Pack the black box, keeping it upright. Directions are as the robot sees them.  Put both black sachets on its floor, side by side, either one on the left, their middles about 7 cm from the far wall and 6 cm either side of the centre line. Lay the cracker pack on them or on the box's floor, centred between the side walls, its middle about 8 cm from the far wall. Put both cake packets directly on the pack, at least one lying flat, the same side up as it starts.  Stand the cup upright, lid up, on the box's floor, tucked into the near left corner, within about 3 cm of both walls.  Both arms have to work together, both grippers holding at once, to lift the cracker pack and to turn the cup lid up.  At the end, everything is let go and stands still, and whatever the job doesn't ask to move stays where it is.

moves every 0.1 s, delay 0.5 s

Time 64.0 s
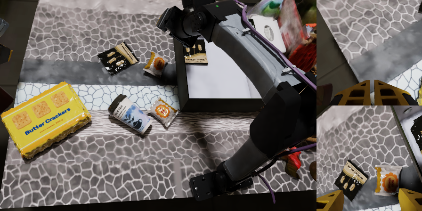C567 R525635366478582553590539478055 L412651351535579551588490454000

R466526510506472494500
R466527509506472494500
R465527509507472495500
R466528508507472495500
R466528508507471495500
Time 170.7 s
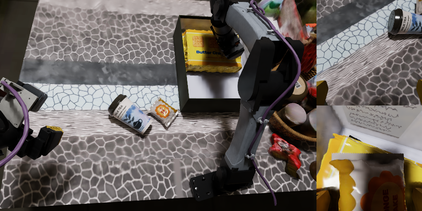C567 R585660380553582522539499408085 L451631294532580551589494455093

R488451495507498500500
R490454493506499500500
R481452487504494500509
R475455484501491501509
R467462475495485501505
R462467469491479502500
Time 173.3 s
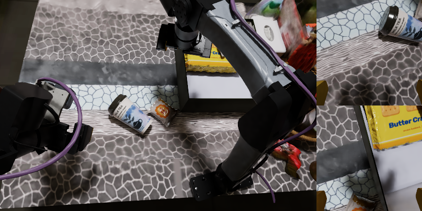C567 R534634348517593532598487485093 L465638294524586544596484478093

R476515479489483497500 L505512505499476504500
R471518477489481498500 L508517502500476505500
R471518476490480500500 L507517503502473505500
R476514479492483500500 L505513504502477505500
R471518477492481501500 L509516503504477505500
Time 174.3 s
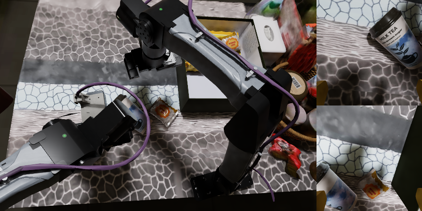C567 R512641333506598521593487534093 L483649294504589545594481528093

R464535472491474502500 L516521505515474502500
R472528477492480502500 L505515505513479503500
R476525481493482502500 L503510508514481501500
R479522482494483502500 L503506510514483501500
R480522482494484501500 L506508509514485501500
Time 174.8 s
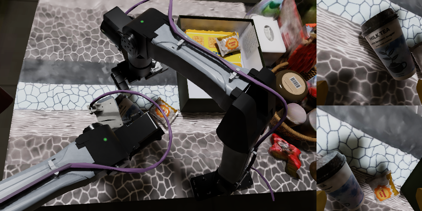C567 R502648326501599515581491558093 L494655295494585552583475550093

R483521482494487501500 L503509507511489502500
R486519484494488501500 L500508506510490503500
R487516485495490501500 L499506507510491503500
R489515486495491501500 L500505507509492503500
R492511487496493501500 L495505504507494505500
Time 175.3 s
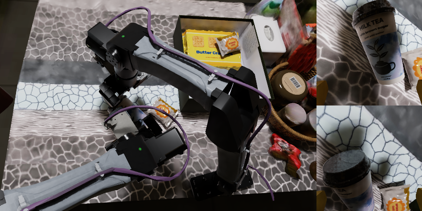C567 R494655321497600509567495574093 L501660295488579560570464562093

R494506490497495501500 L490503504505496506500
R497502491497497501500 L487501504504497507500
R498499492498498501500 L486501503503497507500
R498498492498498501500 L485501503503497507500
R497498493498498501500 L486501503503497507500
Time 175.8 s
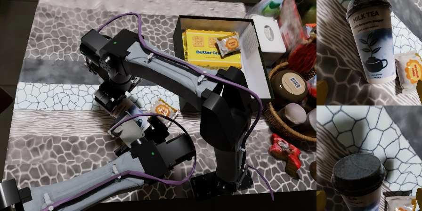C567 R491658319495600507560497580093 L504662296486575564564457564093

R497498493498498501500 L486501503503498507500
R497498493498498501500 L487501503503498507500
R497498493498498501500 L486501503503498507500
R497498493 L486501503503498507500
R497498493 L486501502503498507500
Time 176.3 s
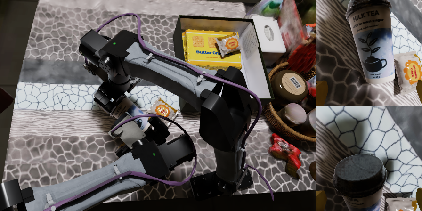C567 R491658319495600507559498581093 L504662296486575565563456565093

R497498493 L486501502503498507500
R497498494 L486501502503498508500
R498498495 L485501502503498508500
R500498497 L486501502503498508500
R501498499 L486501503503498508500
R501498499 L486501503503498507500
R501498499 L486501503503498507500
R501498499 L486501503503498507500
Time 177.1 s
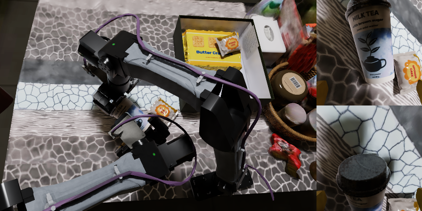C567 R490658318494600505558499582093 L504662296486575565562456564093

R501498499 L486501502503498508500
R501498499 L486501502503498508500
R501498499 L486501502503498508500
L485501503503498507500
L486501503503498507500
L487502502502498507500
L488502501502498506500
L488502501502498506500
L488502500502498506500
L489502500502499506500
L488503500501499507500
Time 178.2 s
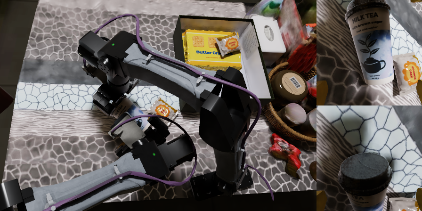C567 R490658317494600505557499582093 L504661296485574566562455564093

L488503501501499507500
L488503501501498506500
L489503500501499506500
L489503500501499506500
L489503500501499506500
R498512496499499499500 L493508509502498506500
R497524491497498496500 L499512517503497505500
R497532491497498496500 L503517523503497505500
R498540493497499496500 L506518528503497505500
R501547497497500496500 L505517527503497504500
R501550500498501496500 L505516525502498504500
R499547501498501498500 L501522518501500505500
R498544502 L497529513500500506500
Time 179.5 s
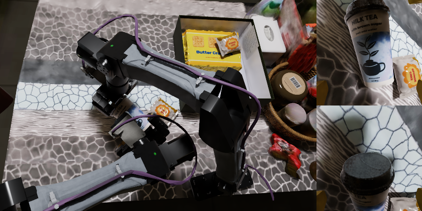C567 R489658316494600504556499583093 L504662298483573567562455564093

R499540502 L492533509500501507500
R500537501 L489534507499501508500
R501532501 L488529505499501508500
R501522502 L488523507499500507500
R501515503500502499500 L489519508499500506500
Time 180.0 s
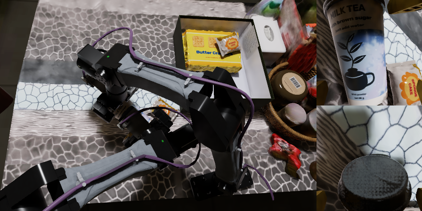C567 R489668314497600502555500584093 L508670305481572567560454566093

R502512504 L489517507499500506500
R501512504 L490514505499501506500
R501512504 L492510502499501506500
R501512504 L493507500499501506500
R501512504 L494504500499501506500
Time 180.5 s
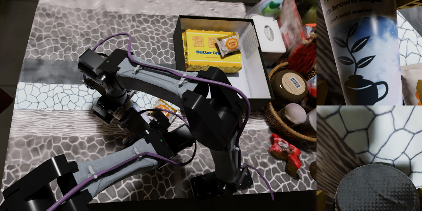C567 R489671315496600503555500584093 L507676307480572567561456566093

R501512504 L495502500499501505500
R501512504 L496502501500501505500
R501512504 L496502501500501505500
R501512504 L496502501500501505500
R502512503 L495502501500501505500
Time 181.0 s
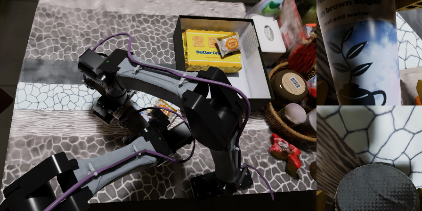C567 R489671315496600503555500583093 L507677308480572567560455566093

R503511501 L495502501500501505500
R504509501 L496502501500501504500
R504509500 L496502501500501504500
R504509500 L496502501500501504500
R504509500 L496502500500501504500
R505509500 L496502500500501504500
R505509500 L496502500500501504500
R504508500 L496502501500500504500
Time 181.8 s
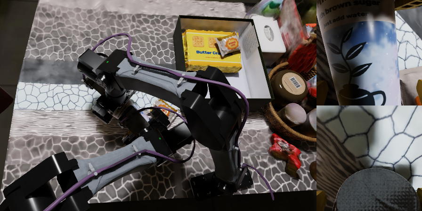C567 R488672315495600503555500583093 L506677308480571567561455565093

R504507500 L496502501500500504500
R504506500 L496502501500500504500
R503506499 L496502500500500504500
R503506499 L496502500500501504500
R503506500 L496502500499501503500
R504506500 L496503500499501503500
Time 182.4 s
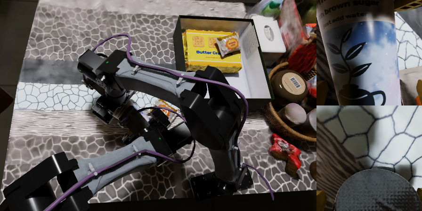C567 R488673315495600503556500583093 L506677308480571567561456565093

R504506500 L497503500499500503500
R503506500 L497503500
R503506500 L497503500
R504506500 L497503500
R504506500 L496503500499500503500
R503506500 L496503499499500503500
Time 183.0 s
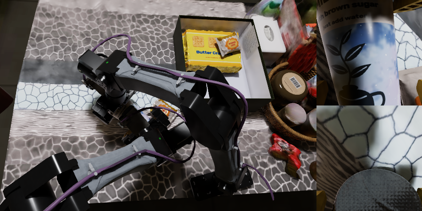C567 R488673315495600503556500583093 L507676308480571568562456565093

R503506499 L496504499499500503500
R504506500 L496504499499500503500
R504505500499500498495 L496504499499500503495
R504506500499500498495 L496504499499500503495
R503506500500500498492 L496504499499500503492
R503506500500500499492 L496504499499500503492
R503505500500500499492 L496503499499500503492
R504505500499500498492 L497501500500500502492
R504506499499500498492 L499500500500500501492
R504505499499500498492 L500499501500500500492
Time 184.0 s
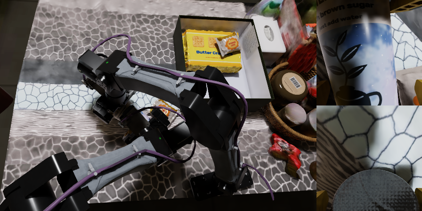C567 R488673315495600503556500583087 L507676308480571568562456565088

R503505500500500499492 L500499501500500500492
R503505500500500499495 L501499501500500499492
R503506500500500498495 L502498502501500499492
R504506499499500498506 L502498502501500498492
R504505499 L502498502501500498492
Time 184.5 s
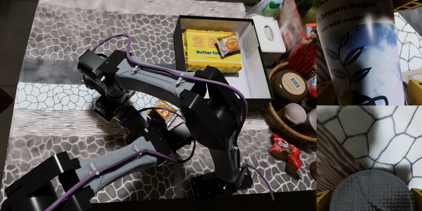C567 R488673315495600503556500583078 L505677308478571567563458565073

R504505500 L502498502501500498492
R503505500 L502498502501500498492
R503505500 L502498502501500498495
R503505500 L502498502501500499506
R503505500 L502498502
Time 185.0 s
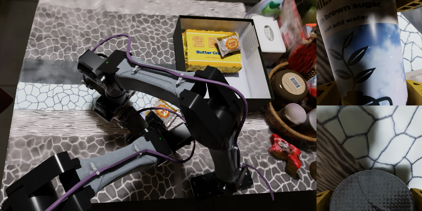C567 R488673315495600503556500583077 L505677308477571567563459566063

R503505500 L502498502
R503505500 L502498502
R503505500 L502498502
R503505500 L502498502
R503505500 L502498502
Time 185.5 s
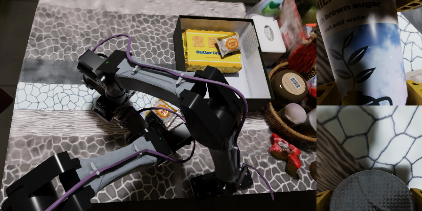C567 R488673315495600503556500583077 L505677308477571567563459566062

R502505499 L502498502
R502505499 L502498501
R502505499 L502498501
R502505499 L502498501
R502505499 L502498502
R502505499 L502498502
R502505499 L502498501
R501497500500500500500 L501491501
R500489500 L501485501
R501479502501501501500 L503477501502501500500
R502469503502502502500 L505470500503503501500
R506462503502503503500 L506469501506505505500
R510456503503505504500 L507469502508508510500
R514451501504507505500 L504472503510510515500
R519449499504508505500 L503477503512512519500
R521450496504507504500 L502482502512513521500
R522452495504507504500 L500488502511514522500
R522453494504506503500 L497488504511513523500
R523452493504505503500 L497486504510513522500
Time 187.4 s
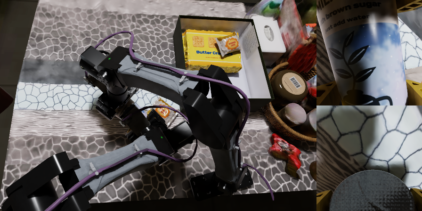C567 R490669317495600504559500581077 L506674309477569569566459563062

R523450492505504503500 L496482507510512522500
R524449491505504503500 L497479508509512521500
R525450490505504502500 L496479510507511521500
R526451489505504502500 L494479512507511521500
R527453487504504501500 L493480515506510521500
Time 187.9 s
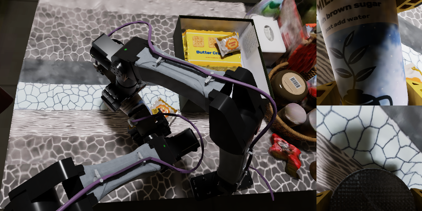C567 R494661320490599508568501573077 L509669311476554580580464548062

R528455486504504500500 L492481517505509521500
R529457486504503499500 L493482519505508521500
R530459484503503499500 L493484519505508521500
R531459483502503498500 L493488518504508522500
R532460482502504498500 L494492519503509522500
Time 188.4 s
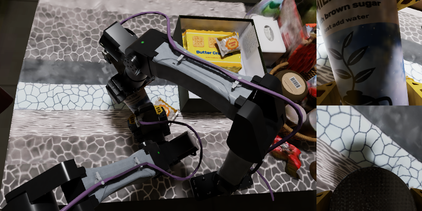C567 R498650323483597517576502566077 L509663314476534591591476533062

R533460481502504498500 L496493520504509522500
R533459481502504497500 L497496522504509523500
R533458481502504498500 L499492525506508523500
R533456480502505498500 L501486527507509523500
R533455480502505499500 L503479528508509522500
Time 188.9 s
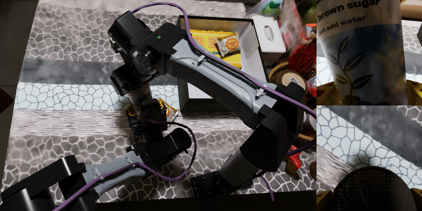C567 R500642325479595524580502560077 L508659319477522595596489526062

R534454480503506499500 L506473529510509521500
R532460479502504498500 L507476526508509518500
R530466477500503498500 L507481521507509516500
R526474475498501497500 L506488515504508513532
R524479475498500496500 L507493512502508511532
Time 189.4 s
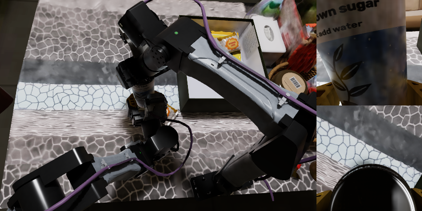C567 R504634327477592531584502555077 L508653325478507597598502522062

R521480477498500497500 L506495510502507507519
R513476484 L508495506503507503500
R512475485 L506496506503506501500
R512475485 L505496505503506499500
R511475485 L505496505503505499500
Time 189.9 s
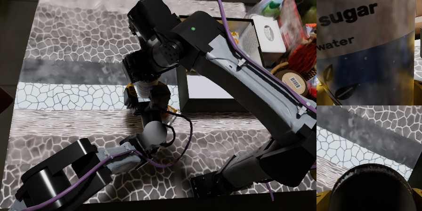C567 R510628326481592534587500550077 L509647331480497598597517520092

R511475486503499502500 L504496505503505499500
R510473486502499501500 L504496505503505498500
R509472487501499500500 L504496505503505498500
R508465488500499499500 L506498499502505498500
R507459489499499498500 L506500492501505499500
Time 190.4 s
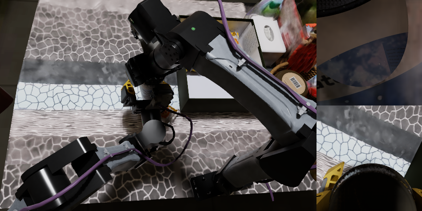C567 R510629325482593533587500550077 L510647332482497598596520518093

R507459489 L509502480501505500500
R508464488 L512502471500505500500
R509471487 L512499471501505499500
R506474488503499502500 L514493472502505497500
R503475491504499504500 L511488476504505496500
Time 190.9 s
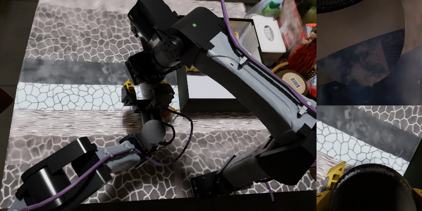C567 R510626325482593532587499550077 L510646332483496598596519518093

R500474492505499506500 L507487479504504495500
R499474492506498506500 L506486481504504495500
R499473492506498507500 L506486485503504495500
R499474492506498507500 L506486487503504495500
R499474493506499507500 L506486487503504495500
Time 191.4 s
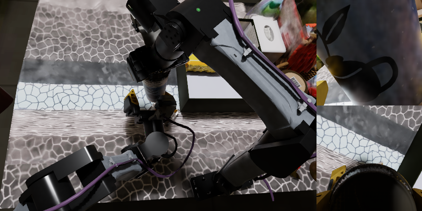C567 R512621324487595528587497550077 L513649323484498599596524516093

R499474493506499507500 L507486487504505496500
R499474493506499507500 L507486488504505496500
R499474493506498506500 L507485493504505496500
R499474493506498506500 L506486498503505496500
R500474493506499506500 L506487499503505496500
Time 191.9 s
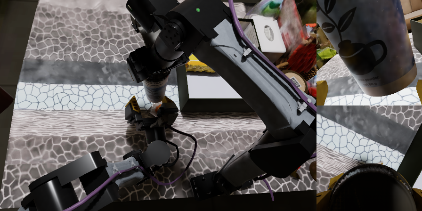C567 R512621323487595528587497550077 L514650320483498598596524517093

R501474494506499506500 L506487499503505496500
R501474495506499506500 L506487498503505496500
R502474495506499506500 L507487498503505496500
R502474495506500506500 L507487498503505496500
R502474495506500506500 L507487498503505496500
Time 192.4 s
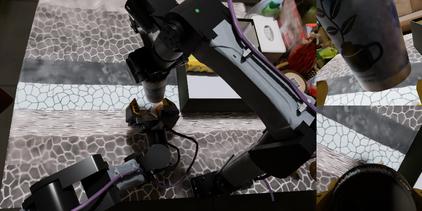C567 R511621323486595528586497551077 L514649318482497598595524518093

R502474495506500506500 L506487498503505496500
R502474495506499506500 L507487498503505496500
R502474495506499506500 L506487498503505496500
R501476496505500506500 L506487499503505496500
R500480497505500505500 L506487499503505496500
R500483497504500504500 L506487499503505496500
R500483497504500504500 L506487498503505496500
R501483497504500504500 L506487498503505496500
R501483497504500504500 L505487499503505496500
R501483497504500504500 L505487499503505496500
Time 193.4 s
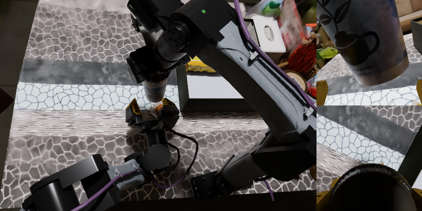C567 R512619322484594530586498551077 L514649318482497598595524518093

R501483497504500504500 L505488499503505497500
R501483497504500504500 L505488498502504497500
R501485498504500504500 L505488498502504496500
R501489499502500503500 L504488498503504496500
R500496500 L504488498502504497500
L504488498502504496500
R500502501 L504488499502504497500
R500502501 L504488499502504496500
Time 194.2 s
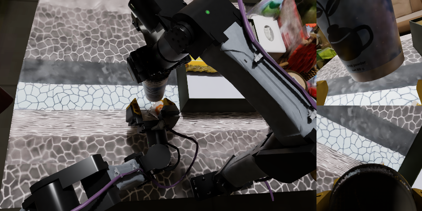C567 R512617322482593531586499551077 L514649318483497598596524518093

R500502501 L504488498502504496500
R499502501 L504488498502504497500
R500502501 L504488498502504497500
R500502501 L504488498502504497500
R500502501 L504488498502504497500
R499502501 L504488499502504497500
R500502501 L504490498502504497500
R500502501 L504494499502503498500
R500502501 L503499499
R500502501 L502500499
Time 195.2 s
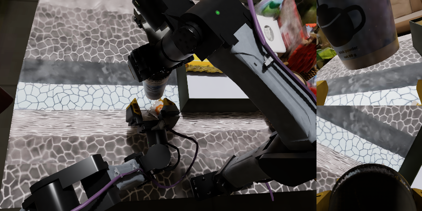C567 R512614321480592533586500551077 L514649318483497598596524517093

R500502501 L502500499
R499502501 L502500499
R499502501 L502500499
R499503501 L502500498
R499504501 L502500499
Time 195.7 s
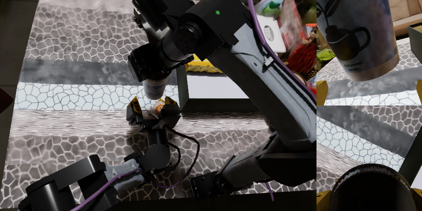C567 R512614321480592533586500551077 L515646318484496599596522516093

R499504501 L501500499
R500504501 L501501499
R500504501 L501501499
R506502504501503501500 L498502493500501499500
R513500507503506503500 L495503487501501498500
R526498510505511504500 L488500482501503499500
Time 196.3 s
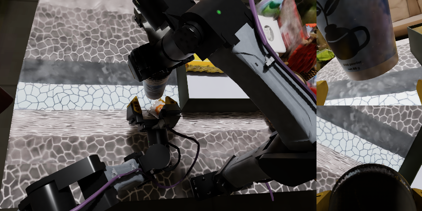C567 R512614321480592533586500551077 L515646318485495599597521516093

R538496515507516505500 L483493480501503499500
R530495516507514505500 L485488485502503498500
R531496517506515503500 L481484490501504500500
R533497518505516501500 L477487493499505504500
R535500518503517499500 L474491494497505507500
R541499517503519499500 L474491496495505508500
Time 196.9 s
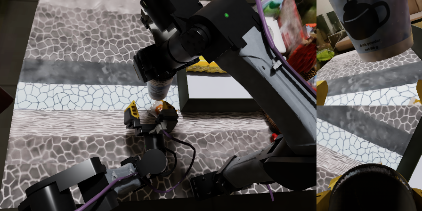C567 R516614321481592535588501547077 L513648314487496599596524514093

R544500514502519498500 L470495498493505510500
R542502511502518497500 L472501499492505510500
R544506512502518497500 L473502498490506509500
R545511515502519497500 L474503496489506508500
R539511515502517497500 L478505496489505507500
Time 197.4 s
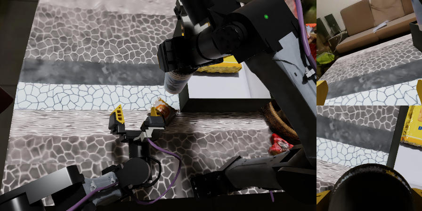C567 R529611326484590541595503530077 L504643309492497600596527509093

R537516518504518498500 L477505496489505506500
R534520521506518500500 L476508495487505506500
R530519520507516500500 L477512495487504506500
R526523520508515500500 L475509495486504505500
R520528519509513499500 L473510494484505505500
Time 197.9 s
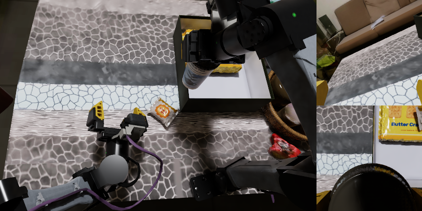C567 R544611330493589544600504509077 L492638307498504600593535501093

R516523516508511499500 L478514494486504505500
R511526515508508499500 L476512493485503504500
R506529515509506499500 L475513492482504504500
R504537511507504499500 L468508492480504502500
R501537510507503499500 L465499491479503499500
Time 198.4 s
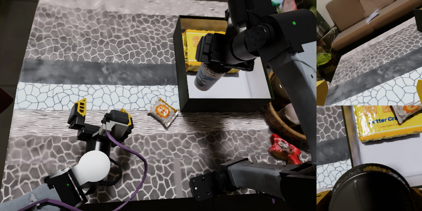C567 R555621333501590545599504490077 L482634305504516599592538490093

R498531510508502499500 L467497490478504497500
R497526509509502499500 L469495490476504496500
R495522508509502499500 L467498487474504494500
R495522507508502499500 L465501485472504493500
R497519506507502499500 L467504482472504492500
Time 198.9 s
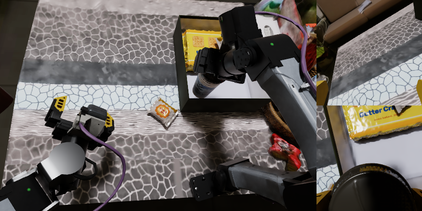C567 R556634333504590544599503485077 L472631304508528596592535482093

R498515506507503499500 L472505481474504491500
R499510506507503499500 L481506482477505491500
R500506507507502499500 L486507485479504491500
R501504506506502499500 L490505488482503492500
R502504506505502498500 L492504491484503492500
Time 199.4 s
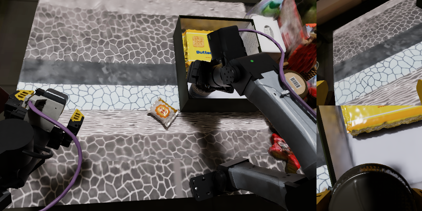C567 R554646332503589545599504485077 L456624302512549587594522475093

R502504505505502498500 L493504493486502494500
R502505504505502498500 L495506495488502495500
R503505504503502498500 L496505497489502496500
R504505504502502497500 L495505498490502496500
R505504504501502497500 L494504500490501497500
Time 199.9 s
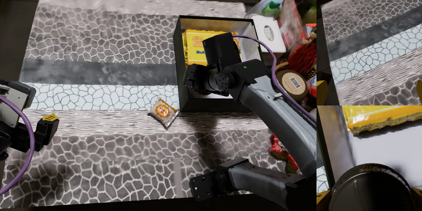C567 R553649332503588547599505485077 L446625298518565573596506471093

R505504504501502497500 L497502500494502498500
R504504504501502497500 L501500500498502499500
R504504504502502497500
R504504504502502497500
R504504504502502497500
